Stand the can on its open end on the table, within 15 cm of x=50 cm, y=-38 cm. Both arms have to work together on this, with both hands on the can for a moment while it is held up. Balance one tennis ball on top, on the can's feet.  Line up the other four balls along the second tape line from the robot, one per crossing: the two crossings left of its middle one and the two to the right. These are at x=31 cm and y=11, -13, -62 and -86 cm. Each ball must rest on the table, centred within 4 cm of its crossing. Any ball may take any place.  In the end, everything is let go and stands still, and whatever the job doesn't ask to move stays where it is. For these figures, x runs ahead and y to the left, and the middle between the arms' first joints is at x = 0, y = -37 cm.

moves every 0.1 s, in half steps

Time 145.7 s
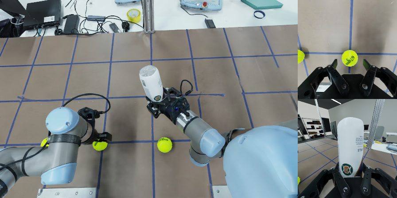C566 R499655328443534575579500561074 L436685281500600499600500504088

L566324562490536490500
L584326578488546488500
L600336593488552486500
L609344603486558484500
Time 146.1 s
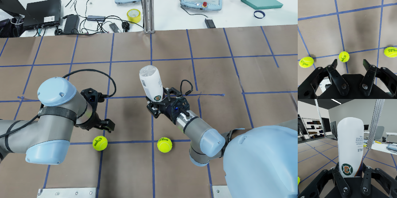C566 R499655328443534575579500561074 L444664289504600495599496488088

L617354611486562482500
L623360615487566478500
L627366619489566476500
L629368621489566476500
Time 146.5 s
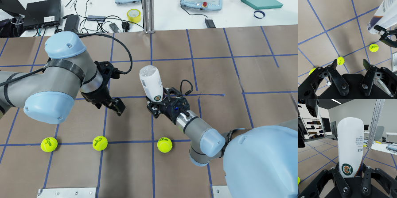C566 R499655328443534575579500561074 L460645304510599486591485460088

L629370621491564474500
L629372621491564474500
L629374621491560474500
L627376619493556476500
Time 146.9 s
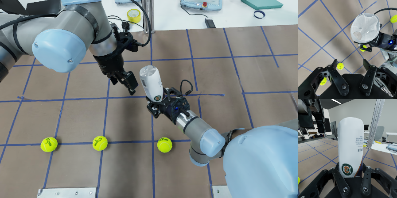C566 R499655328443534575579500561074 L476629319516596479575474439088

L619392609495546478500
L612406599496538482500
L592440572496528486500
L575468552498520490500
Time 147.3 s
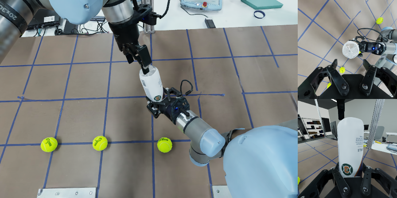C566 R499655328443534575579500561074 L489618331520595474561467428088

L549486529498512494500
L532496517500508496500
L516498508
L508498504
